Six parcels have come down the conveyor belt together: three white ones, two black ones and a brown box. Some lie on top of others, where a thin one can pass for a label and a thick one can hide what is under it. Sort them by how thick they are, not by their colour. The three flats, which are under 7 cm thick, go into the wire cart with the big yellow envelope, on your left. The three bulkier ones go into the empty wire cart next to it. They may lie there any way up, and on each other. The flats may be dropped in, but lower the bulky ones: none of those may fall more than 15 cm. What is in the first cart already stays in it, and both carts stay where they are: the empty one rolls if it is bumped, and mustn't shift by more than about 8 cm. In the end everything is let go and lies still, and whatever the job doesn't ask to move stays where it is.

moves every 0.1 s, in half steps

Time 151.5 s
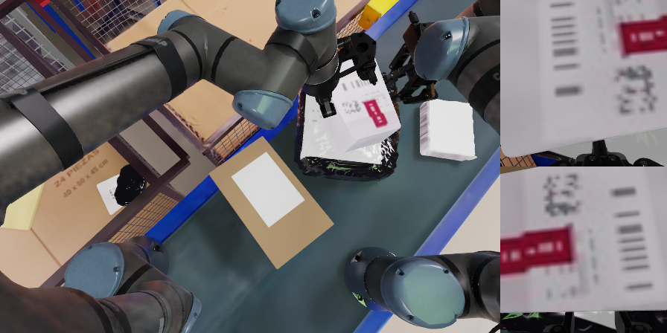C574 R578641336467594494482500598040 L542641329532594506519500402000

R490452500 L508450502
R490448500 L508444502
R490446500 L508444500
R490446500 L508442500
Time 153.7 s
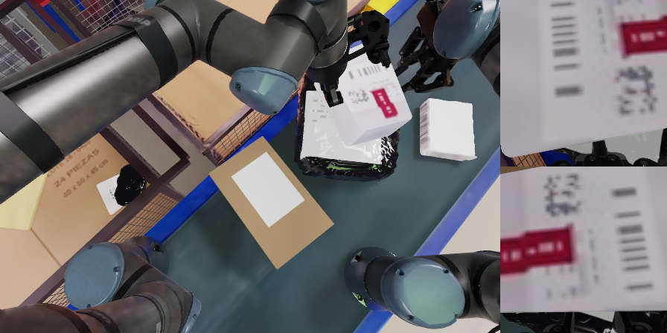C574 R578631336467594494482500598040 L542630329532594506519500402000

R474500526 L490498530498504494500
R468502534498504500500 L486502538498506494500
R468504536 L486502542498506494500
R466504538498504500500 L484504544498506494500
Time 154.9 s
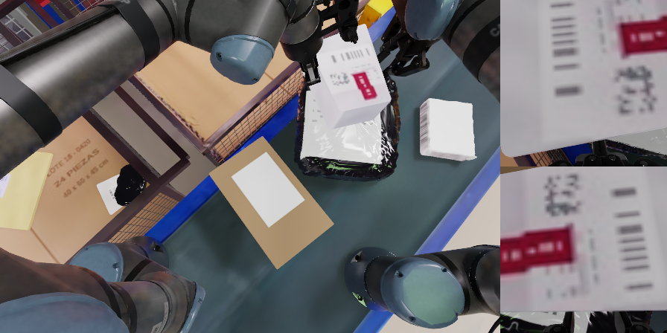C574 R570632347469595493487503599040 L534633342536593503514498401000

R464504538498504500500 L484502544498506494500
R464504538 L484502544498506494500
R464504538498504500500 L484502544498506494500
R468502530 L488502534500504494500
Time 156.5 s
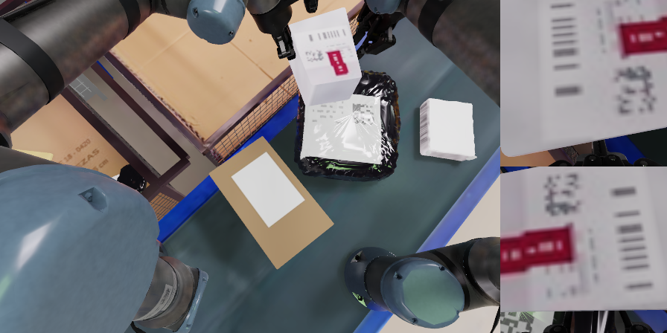C574 R559634363472596493494506600040 L523636361540592498507495400000

R462504536 L486504540498506494500
R462504538498504500500 L484504542498506494500
R462504538 L484504542498506494500
R462504538498504500500 L484504542498506494500
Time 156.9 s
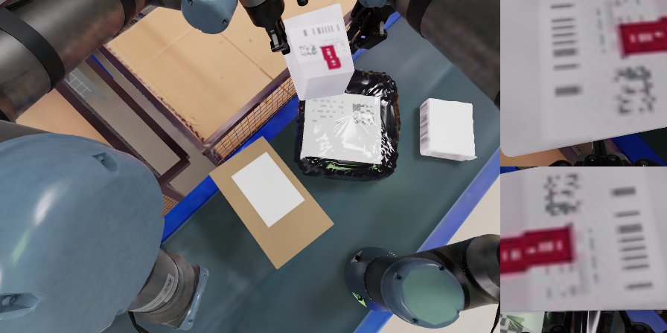C574 R557635367473596493496506600040 L520637365541591496505494400000

R462504538 L484504542498506494500
R466502530 L490502534500504494500
R466502530500504500500 L490502534500504494500
R466502530500504498500 L490502536500504494500
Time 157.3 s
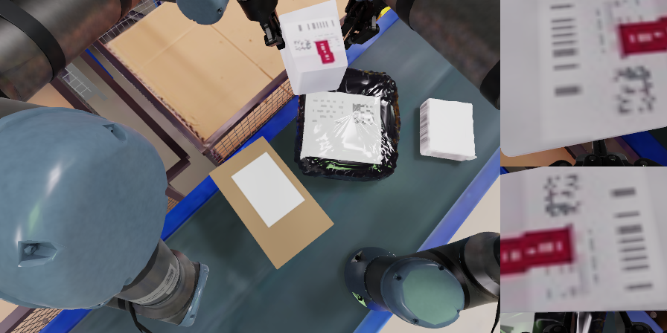C574 R553636371473596493498507600040 L517638370542591495503493400000

R464504534 L488504538498506494500
R464504536498504498500 L486504540498506494500
R462504538 L484504542498506494500
R462504538 L484504542498506494500
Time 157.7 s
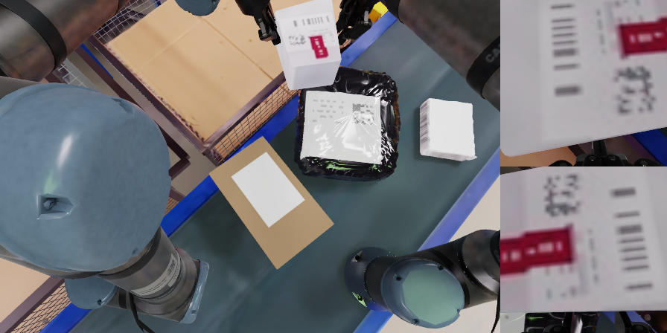C574 R551636375475596493500508600040 L515639375543590494501492400000

R462504538498504500500 L484504542498506494500
R462504538 L484504542498506494500
R466504530 L490502534498504496500
R466504530498502500500 L490502534498504494500
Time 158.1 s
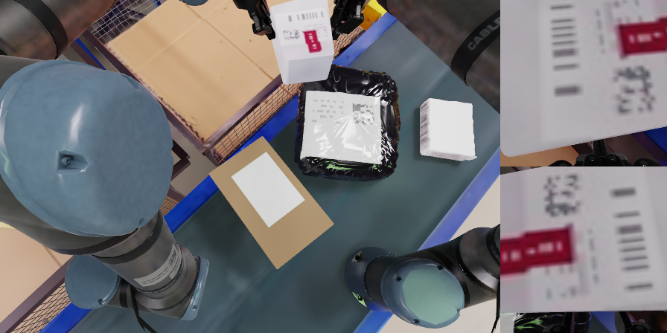C574 R548637379475597492502508600040 L512640379544589492499492400000

R466504530498502500500 L490504534498504494500
R464504534498504498500 L488504538498504494500
R462504536 L486504540498506494500
R460504536 L486504542498506494500
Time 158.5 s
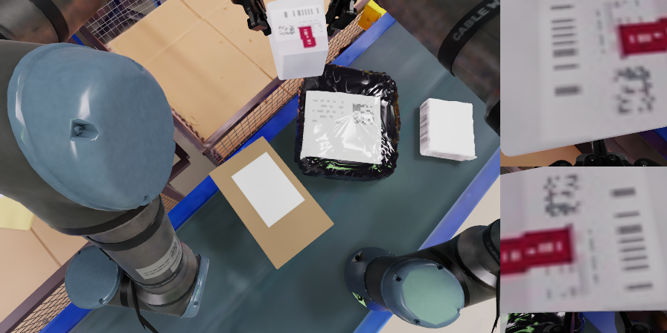C574 R545637383476597492504509599040 L509641384545589491497491400000

R460504538498504500500 L484504542498506494500
R460506538 L484504542500506494500
R460506538498504500500 L484506542500506494500
R466504530 L490504534500504494500
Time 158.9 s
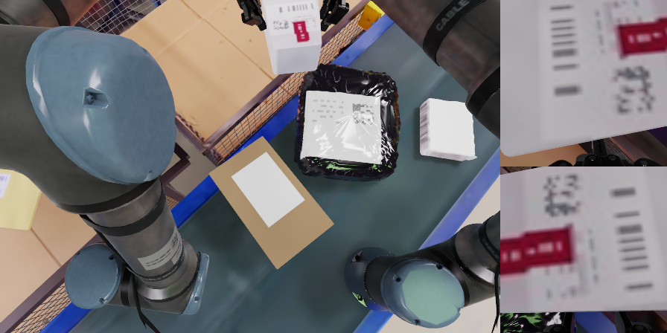C574 R542638387476597492506510599040 L506642389546588489495490401000

R466504530 L490504534498504494500
R466504530500502498500 L490504534498504494500
R464504532500502498500 L488504536498504494500
R462504534498504498500 L488504540498506494500
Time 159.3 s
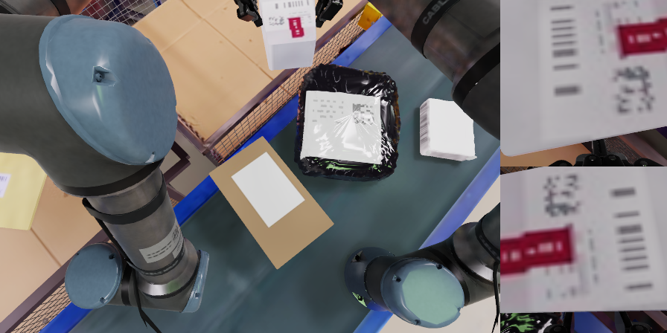C574 R540639390477597492507510599040 L504643392547587488494490401000

R460504536 L486504542498506496500
R460506536 L486504542498506494500
R460506538498504500500 L486504542498506494500
R458506538 L486506542498506494500
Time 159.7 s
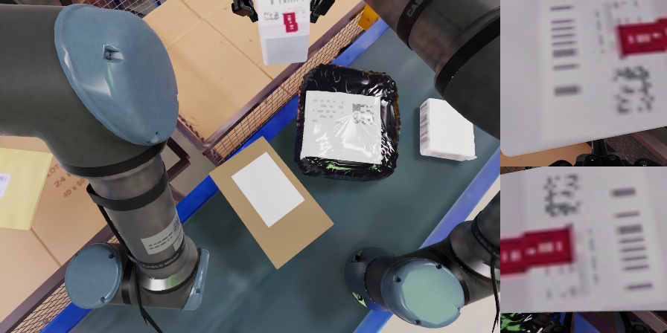C574 R537639395478597491509511599040 L501644398548587486491489401000

R464504530 L490504534498504494500
R464504530498502500500 L490504534498504496500
R464504530498502500500 L490504534498504496500
R462506532498504498500 L488506536498504494500
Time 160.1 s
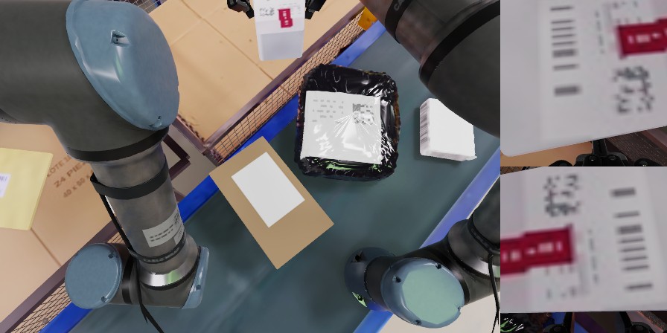C574 R534640399479597491511512599040 L499645402548586485490488401000

R460506534 L488506540498504494500
R458506536 L486506540498504494500
R458506536500504498500 L486506542498506494500
R458508536 L486506542498506494500
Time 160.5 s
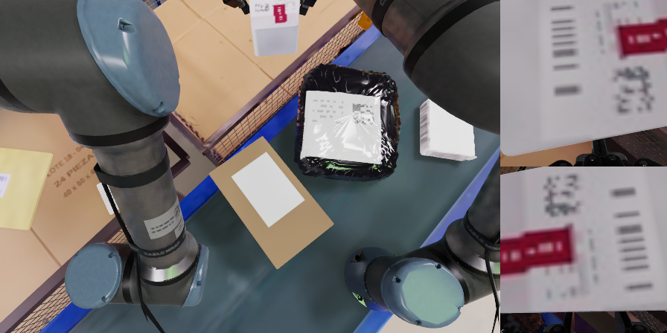C574 R531640403480597491513512598040 L496646407549585483488488401000

R458508536498504500500 L486506542498506494500
R462506530 L490506534500504494500
R464510528 L492508532500504494500
R464514528498502500500 L492512532500504494500
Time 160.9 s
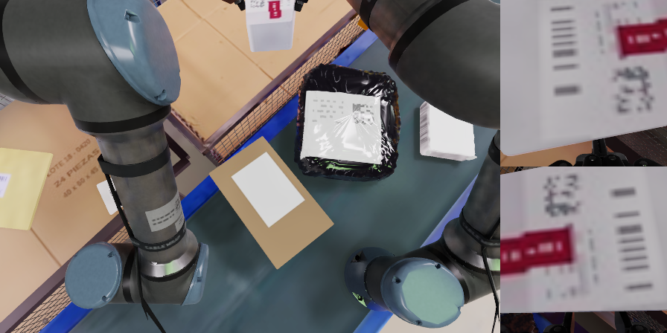C574 R528641407480598491515513598040 L493647411550585482486487402000

R462516530 L490516534498504496500
R460520532498502498500 L490518536498504496500
R460520532 L488520536498504496500
R460522532498502498500 L488520538498504494500
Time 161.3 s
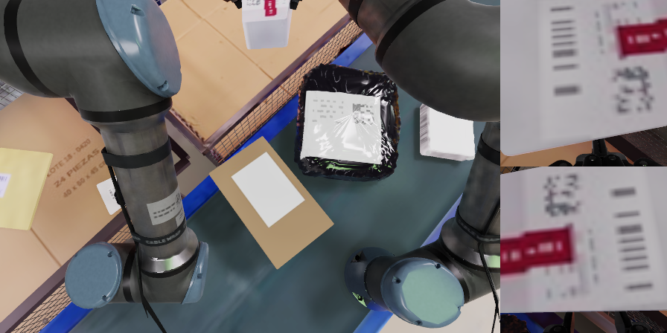C574 R526643410481598490516513598040 L491649415550584481485487402000

R458522532 L488520536498504494500
R460528530500502500500 L490526534498504494500
R462532526500502500500 L492530530500504496500
R464536524 L494534528
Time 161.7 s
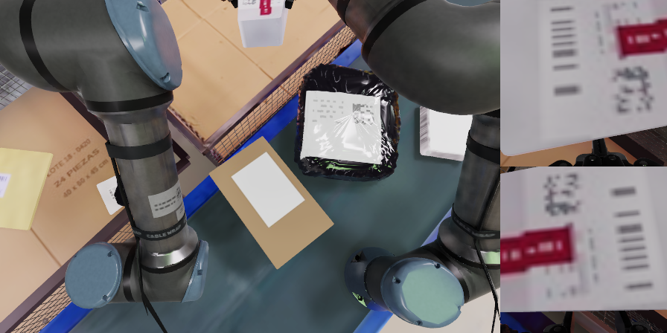C574 R523646414482598490518514597040 L488652419551583479483486402000

R464538522500502498500 L496536526500504496500
R466540522 L496536524
R466540522 L496538524
R466538520 L496536522
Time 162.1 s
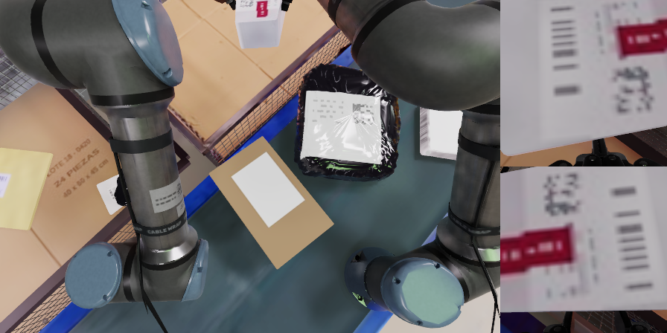C574 R522650416483598490519514597040 L487657422551583479482486403000

R468540516500500500500 L498538518
R470544514 L500540514
R472546510 L502542512
R472548510500500500500 L502544510
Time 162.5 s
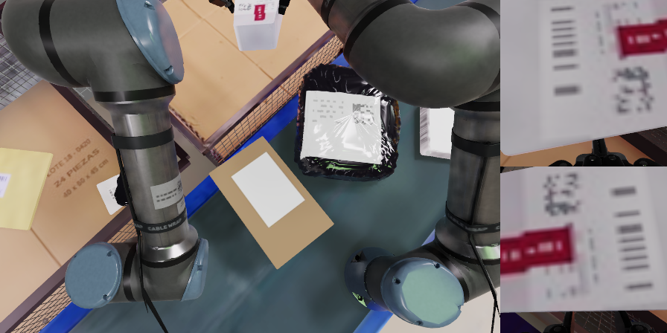C574 R520655419483598490520513597040 L485662424551583479482486403000

R474550508 L502546508
R474552506 L502548508
R476552506498498498500 L502550506
R476552506 L504550506
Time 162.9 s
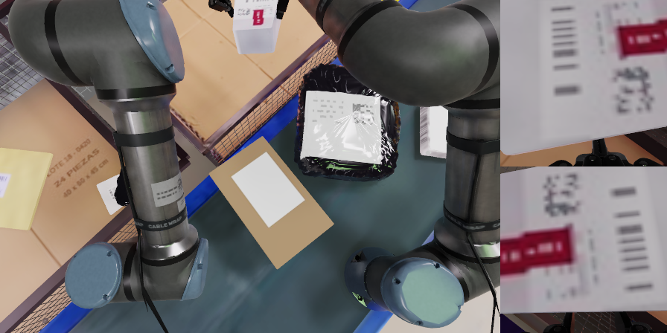C574 R519661420484598490520514597040 L484668426551583479482487403000

R476544504 L504540504498502496500
R476542506 L506540504
R476542506 L506540504
R478544506 L506542506
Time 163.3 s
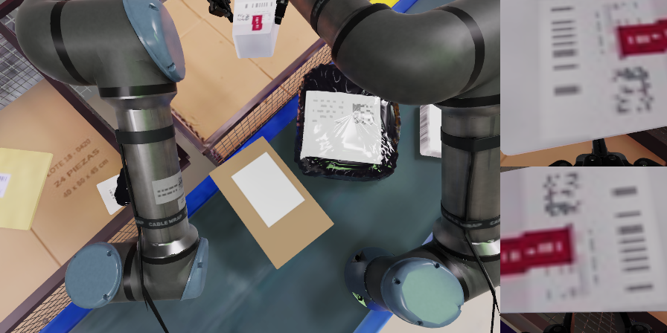C574 R518666420485598489520514597040 L483673426552583478481486403000

R478546506 L506544506
R478550506 L506546506
R478552506500498500500 L506548504
R476552504 L506548504
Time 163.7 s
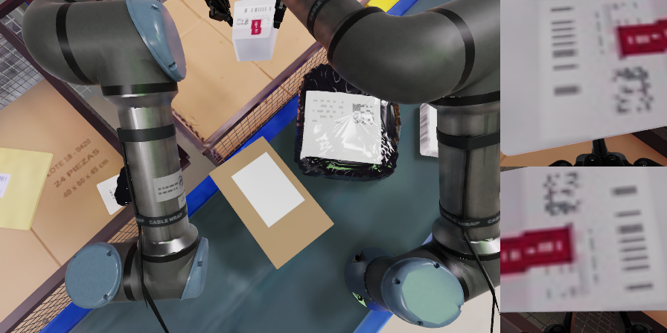C574 R517672421485598489520514597040 L483678427552583478481486403000

R476552504 L506550504
R478544502 L506540502
R478544502 L506540502
R478544502500498498500 L506542502
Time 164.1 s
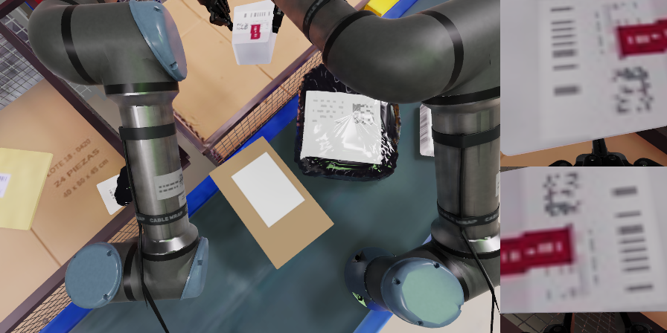C574 R517677422486598489520514597040 L482684428552583478481486403000

R478548504 L506544502
R478550504 L506546504
R478552504 L506548504
R478552504 L504548504
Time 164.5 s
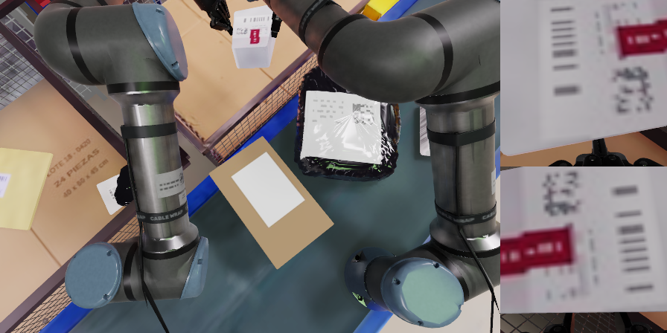C574 R516682422487598488520514597040 L482689428552583478481486403000

R476552506 L504548504
R476552506 L504548504
R478544504 L506540502
R478544504500498500500 L506540504
